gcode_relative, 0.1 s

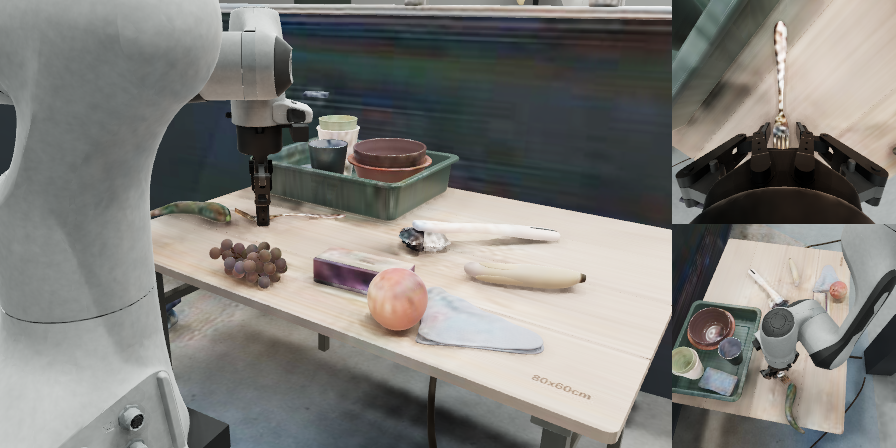R 533 228 18, 0 0 -100, -79 -62 0, 41. Camera -266 -377 363, 81 47 -35, 50 -87 0

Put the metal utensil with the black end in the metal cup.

G91 G1 X0.0 Y0.6 Z0.0 A0.0 B0.0 C0.0 S40.7
